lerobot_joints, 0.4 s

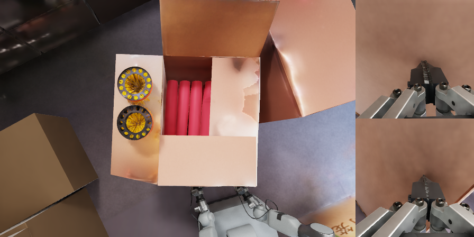R joints -56 72 -51 49 16 29 44, 351 -35 363, 88 31 -37, 43 -84 33, 0. L joints 72 -78 -7 -52 -49 -35 4, 425 232 382, 93 4 -37, 20 -89 40, 0. Camera 723 268 1794, 8 -2 -100, -24 -97 0
{"right_j1.pos": -56.4, "right_j2.pos": 71.6, "right_j3.pos": -50.8, "right_j4.pos": 48.6, "right_j5.pos": 15.6, "right_j6.pos": 29.4, "right_j7.pos": 44.2, "right_grip.pos": 0, "left_j1.pos": 71.5, "left_j2.pos": -77.9, "left_j3.pos": -6.8, "left_j4.pos": -52.2, "left_j5.pos": -48.9, "left_j6.pos": -35.1, "left_j7.pos": 3.9, "left_grip.pos": 0}

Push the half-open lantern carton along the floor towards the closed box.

{"right_j1.pos": -56.8, "right_j2.pos": 71.6, "right_j3.pos": -50.8, "right_j4.pos": 47.7, "right_j5.pos": 16.3, "right_j6.pos": 31.0, "right_j7.pos": 43.5, "right_grip.pos": 0, "left_j1.pos": 71.7, "left_j2.pos": -78.4, "left_j3.pos": -6.6, "left_j4.pos": -51.3, "left_j5.pos": -48.7, "left_j6.pos": -35.9, "left_j7.pos": 3.9, "left_grip.pos": 0}
